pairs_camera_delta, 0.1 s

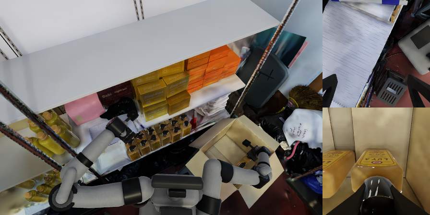R 644 354 1362, -8 46 88, 79 -51 34, 26. L -196 126 974, 1 28 96, 74 65 -19, 89. Camera 1441, 0 -54 -84

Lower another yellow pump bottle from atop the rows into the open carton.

R: position x=+0 y=+0 z=+0 rotation rx=+0.0 ry=+0.0 rz=-0.1 grip=+39 | L: position x=+0 y=+0 z=+0 rotation rx=-0.1 ry=+0.0 rz=+0.0
